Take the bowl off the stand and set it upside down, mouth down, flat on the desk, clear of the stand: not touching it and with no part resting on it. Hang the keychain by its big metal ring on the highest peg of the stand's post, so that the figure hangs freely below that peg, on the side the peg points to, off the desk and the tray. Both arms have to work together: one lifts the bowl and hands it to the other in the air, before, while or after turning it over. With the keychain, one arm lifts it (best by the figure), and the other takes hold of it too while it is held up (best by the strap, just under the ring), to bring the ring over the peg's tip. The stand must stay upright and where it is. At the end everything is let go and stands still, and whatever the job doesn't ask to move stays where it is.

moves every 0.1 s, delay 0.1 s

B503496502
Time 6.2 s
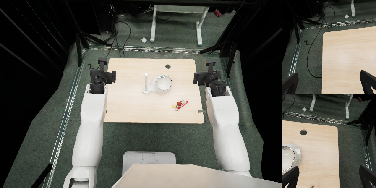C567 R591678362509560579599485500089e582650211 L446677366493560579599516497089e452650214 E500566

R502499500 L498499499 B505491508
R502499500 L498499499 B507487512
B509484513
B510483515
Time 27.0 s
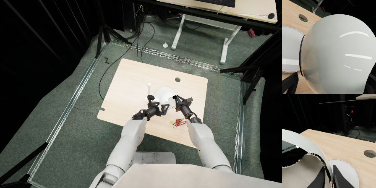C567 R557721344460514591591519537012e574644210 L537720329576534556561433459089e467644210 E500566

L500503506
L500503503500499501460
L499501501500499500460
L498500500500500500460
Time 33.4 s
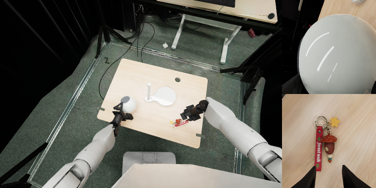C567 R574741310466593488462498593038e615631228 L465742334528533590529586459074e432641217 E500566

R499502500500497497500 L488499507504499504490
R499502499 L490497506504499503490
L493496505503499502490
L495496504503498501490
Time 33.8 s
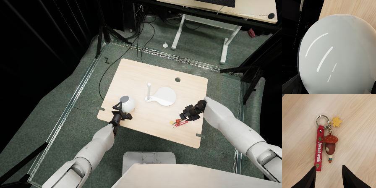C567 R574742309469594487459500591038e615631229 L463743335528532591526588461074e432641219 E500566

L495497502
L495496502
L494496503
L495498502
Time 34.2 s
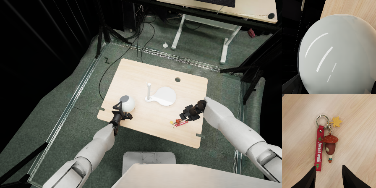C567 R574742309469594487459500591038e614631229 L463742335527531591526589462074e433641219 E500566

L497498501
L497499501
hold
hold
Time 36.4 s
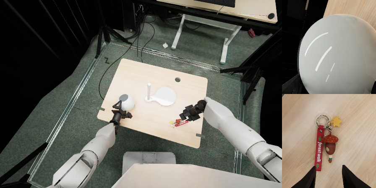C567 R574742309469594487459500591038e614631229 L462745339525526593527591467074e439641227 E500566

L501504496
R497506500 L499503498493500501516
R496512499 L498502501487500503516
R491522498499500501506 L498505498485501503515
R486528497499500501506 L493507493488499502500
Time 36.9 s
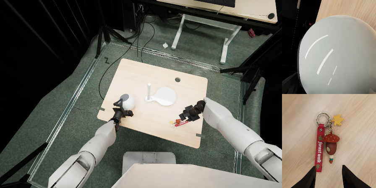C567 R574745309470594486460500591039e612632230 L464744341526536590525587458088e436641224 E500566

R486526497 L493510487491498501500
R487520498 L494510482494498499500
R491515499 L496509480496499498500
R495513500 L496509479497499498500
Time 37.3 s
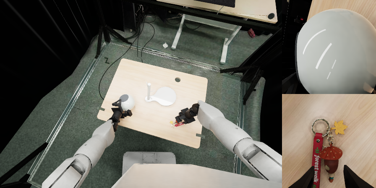C567 R569755308470594486460501591043e605634234 L461746338524545586525583450089e432640221 E500566

R496509499 L494508480498499498500
R497506499 L494508481498499498500
R498502500 L494506480
R498500501 L495503479
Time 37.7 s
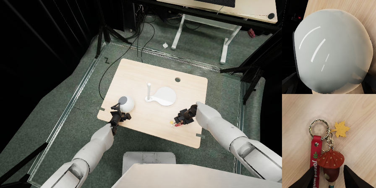C567 R569758307470594486460501592043e602635235 L459748332524546586528581449089e430640217 E500566

R499500501500500501460 L494497477
R499500500500500501460 L493494475
R499500500500500500470 L493487478
R500500499499500500478 L494486482
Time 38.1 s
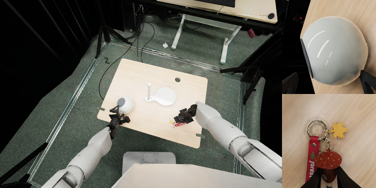C567 R568758308469594486460500592023e601635236 L458745326524544586529582450089e425639210 E500566

R500500499500500500478 L495486486
R499500500500500500478 L496490490
L497493491
L498495491
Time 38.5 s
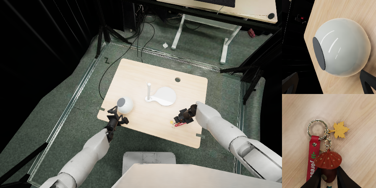C567 R568758308469594486460501591023e601635236 L457738323524544586529582450089e419636204 E500566

L498497491
L498498491
L497498491
L498497492
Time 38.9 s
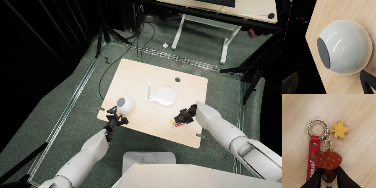C567 R568758308469594486460501591023e601635236 L456735322524544586529582450089e417635201 E500566

L498499492
L498502493
L498504493
L498505494
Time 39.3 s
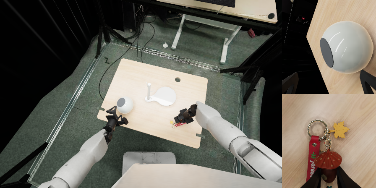C567 R568758308469594486460501591023e601635236 L456733322524544586529582450089e415634200 E500566

L498505494
L498505495
L498505495
L499504496
L499503497
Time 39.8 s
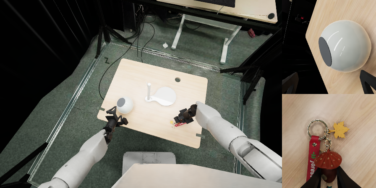C567 R568758308469594486460501591023e601635236 L456733321524545586528581449089e415634200 E500566

hold
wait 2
R500493501501499501490 L501496500499501497500
R500486501 L501493501498502495500
R502471503504498502490 L501483504496503491500
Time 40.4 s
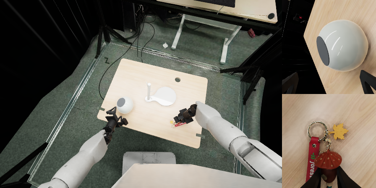C567 R567757308469594486458500591023e603635235 L456734320525547585530579447089e414634199 E500566

R508461502505497501490 L500475506495504487500
R513454501506496501490 L500468507495506484500
R513453501506496501490 L499469506494506484500
R508453503506496502490 L501472507493506484500
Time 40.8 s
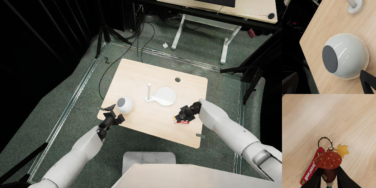C567 R566741310467594491454492588023e613632228 L457725322540548578541567438089e407630199 E500566

R505455505506496502490 L504473508493506484500
R501460510506496502490 L506476511494506485500
R499464515506496502490 L507478514494506485500
R500477512504498501490 L504484514497503490500
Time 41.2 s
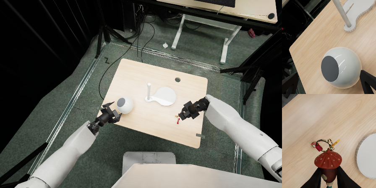C567 R566724312464593496449484585023e623627224 L458716323556547568548549427089e402627201 E500566

R496480516506496502490 L509486522498503491490
R491478522509494504490 L516490526496504489490
R492477524510494504490 L517491527496503489494
R491480529509494503490 L520490533498503490489
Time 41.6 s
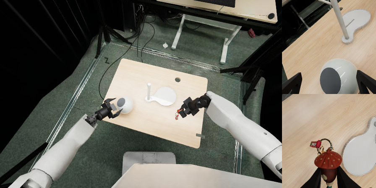C567 R562717317460592501445475580023e625626225 L461713330566543562551536422079e403629208 E500566

R489484531509493503490 L524495533497504489489
R486484535510493504490 L524500536496503489495
R482485536510494505490 L525497537497503488490
R480487535510494504490 L526496537497503488490
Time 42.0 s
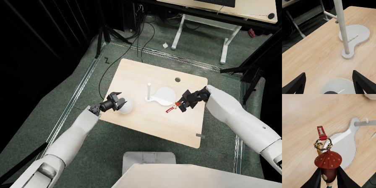C567 R558711329456589509439463570023e623626231 L470712340575536556551523417065e412633220 E500566

R481488535510494504490 L524497537496503489494
R488491524507495503490 L517497526498502493500
R489491525506496502490 L517496525499502493491
R486491529508495503490 L520497525498503491491
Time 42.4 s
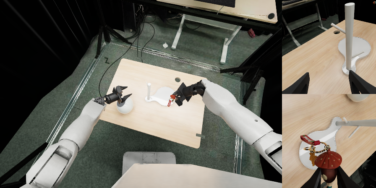C567 R551708340450585515436452560023e619626237 L478711351581528551550512414055e423635234 E500566

R484490535509494504490 L519503528495503491495
R487490526506496503490 L517495525499501494500
R487489527507496502490 L515491521501501496500
R484489529509494503490 L511494513500501496500
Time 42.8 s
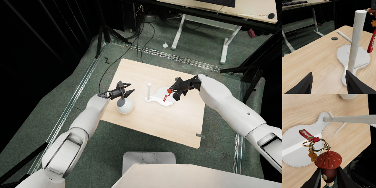C567 R545705350446582520434444550023e614626244 L484711359585523547548503412048e432635245 E500566

R484490533509493503490 L505502510498501497500
R488489526506496503490 L504501507
R487487528507496503490e494491524 L503498506
R485488530508495504490e492489527 L504495505
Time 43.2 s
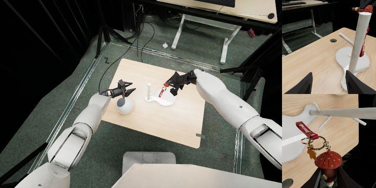C567 R539702360441577524433436539023e610625252 L485713360586522545546500411048e436634250 E500566

R487489536509494502490 L503496504
R492486531507497502490 L502497503
R488486528507496503490 L501498502
R483488528508494504490 L501498502
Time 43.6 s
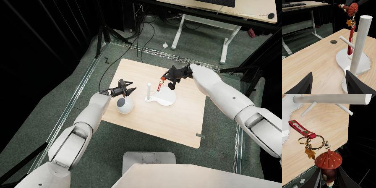C567 R534699371436572528434430527023e605622261 L485712361587521545546500411048e436634250 E500566

R483493531508493503490e482484533
R488490525506496502490e490485527
R486485528509496503490
R479483530512494505490
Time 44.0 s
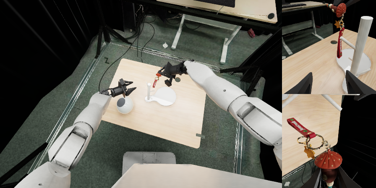C567 R527697379430566528435425515023e600618270 L486712361587521545546500411048e436634251 E500566

R483492522509494502490
R474494508509493504490
R469493500512492506490
R481498498508495503490
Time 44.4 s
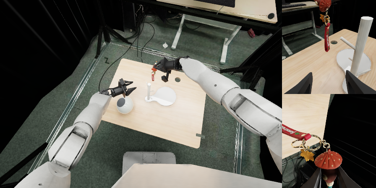C567 R518694385424557530439421497023e593616276 L486712361587521545546500411048e436634251 E500566

R485500495506496502490e499498503
R487499493506496503490e501498502
R488499493506496502490
R493497498505498502490
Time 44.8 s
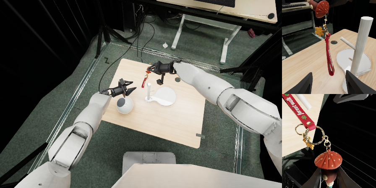C567 R510695381420552529443419486023e591616277 L486712361587521545546500411048e436634251 E500566

R492498497504498502490
R494500496503498501490
R493500496503498501490
R493499496503498501490
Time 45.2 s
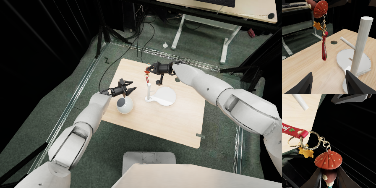C567 R508694381418549530444420480023e591616277 L486712361587521545546500411048e436634251 E500566

R493499496502498501490
R494499496502498502490
R495500497502499502490
R497501498
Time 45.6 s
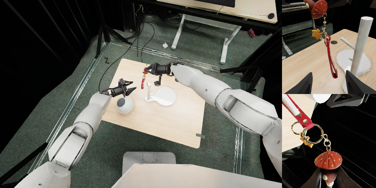C567 R504693379416547529446419475023e590616277 L486712361587521545546500411048e436634251 E500566

R501501499
R502501499
R503501500
R503501500
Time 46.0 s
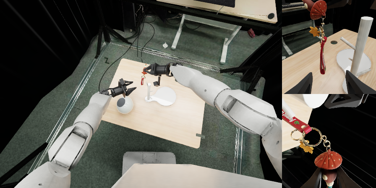C567 R503693379416546529447419475023e589616276 L486712361587521545546500411048e436634251 E500566

R503501500
R502501500
hold
hold
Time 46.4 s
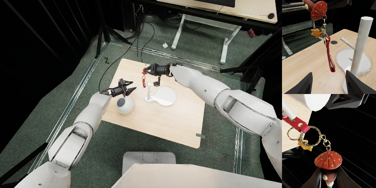C567 R503694379416546529447419475023e589617276 L486712361587521545546500411048e436634251 E500566

hold
hold
hold
hold
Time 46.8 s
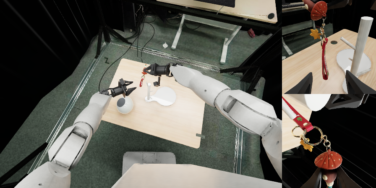C567 R503694379416546529447419475023e589617276 L486712361587521545546500411048e436634251 E500566

hold
hold
hold
hold
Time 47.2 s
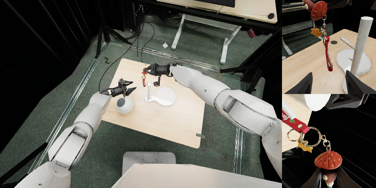C567 R503694379416546529447419475023e589617276 L486712361587521545546500411048e436634251 E500566

hold
hold
hold
hold
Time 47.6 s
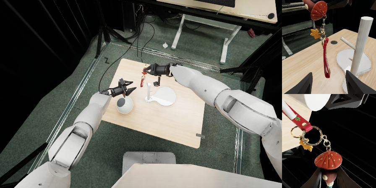C567 R503694379416546529447419475023e589617276 L486712361587521545546500411048e436634251 E500566

hold
hold
hold
hold
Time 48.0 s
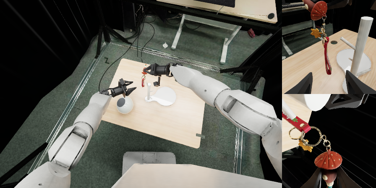C567 R503694379416546529447419475023e589617276 L486712361587521545546500411048e436634251 E500566

hold
hold
hold
hold
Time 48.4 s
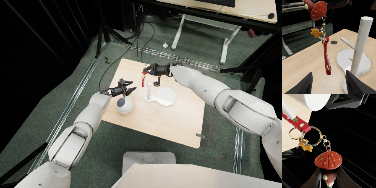C567 R503694379416546529447419475023e589617276 L486712361587521545546500411048e436634251 E500566

hold
hold
hold
hold
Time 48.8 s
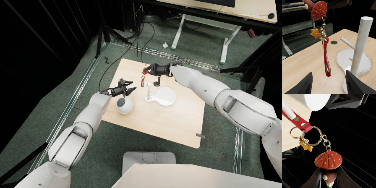C567 R503694379416546529447419475023e589617276 L486712361587521545546500411048e436634251 E500566

hold
hold
hold
hold
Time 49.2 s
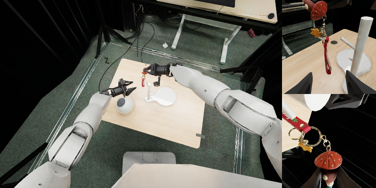C567 R503694379416546529447419475023e589617276 L486712361587521545546500411048e436634251 E500566

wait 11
L505502504500500500495
L511503509500500500495
L521503517500500499494
L527503519
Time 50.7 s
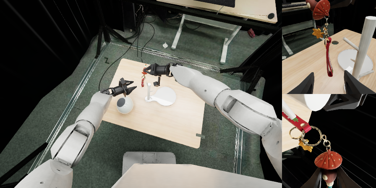C567 R503694379416546529447419475023e589617276 L487713364586521547548500412042e439633254 E500566

L524502516
L521501512500501500495
L516503508500500500495
L512505506
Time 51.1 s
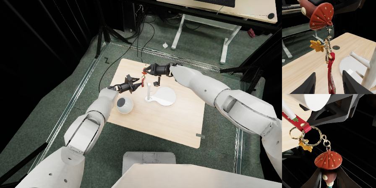C567 R503694379416546529447419475023e589617276 L497713370586519547547500412037e450629264 E500566

L507503503
L507502503
L507501503
L508502504
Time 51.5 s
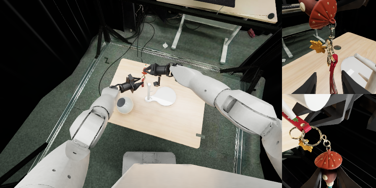C567 R503694379416546529447419475023e589617276 L498715371586520547548500412036e455626269 E500566

L510500504
L510498505
L507499504
L505503501
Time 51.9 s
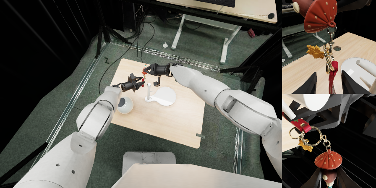C567 R503693379416546529447419475023e590617276 L502714373586520547548500412036e461622275 E500566

R501502500 L502505500500501500464
L500504499500501500464
L499504499500500501479
L499503499499500501494
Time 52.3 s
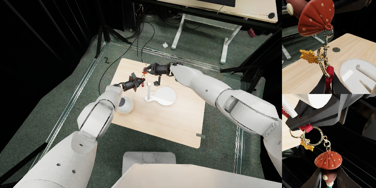C567 R504692379416546530446420474023e591616276 L504713374587520546547500412006e462622275 E500566

R498501499 L499502497500501500494e506494506
R499503499 L498505494500501500494e512488514
R498499499 L501503501
R499496503 L504498502
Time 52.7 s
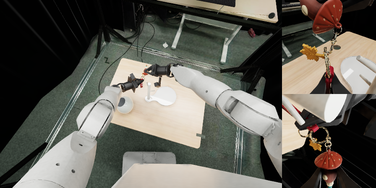C567 R504694378417547528446419475023e591617276 L501714373586521547548499412005e461622276 E500566

R500497503 L503497500
hold
hold
L502499500
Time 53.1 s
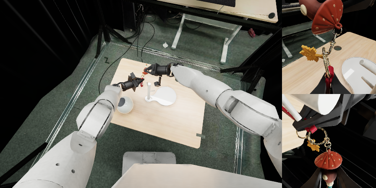C567 R504693378416547529446419475023e591617276 L502714374586520547548500412005e461622276 E500566

L502499500
hold
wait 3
R503500497 L501500501507500503495
R508501494 L502500501513500507495
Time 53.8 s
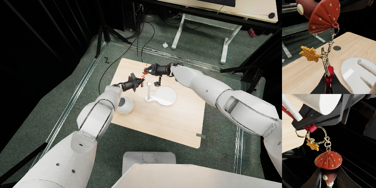C567 R504693378417547529446419475023e591617276 L502714373586520547548502412005e461622275 E500566

R510502491 L503502498515501509495
R511502490 L503501496515501509495e481517475
R509502490 L501501496514501508495e477519474
R508503491 L502503490513502506495e482515479
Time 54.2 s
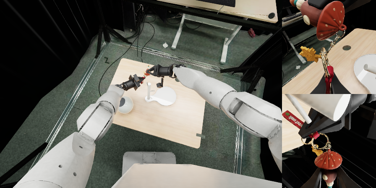C567 R508694376416547529446420475023e595617274 L504712376583518552547526416005e460624273 E500566

R508504493 L499506490510502506495
R507502494 L501503496508500505495
R505500495 L499501498509500505495
R506500496 L499502497509501505495
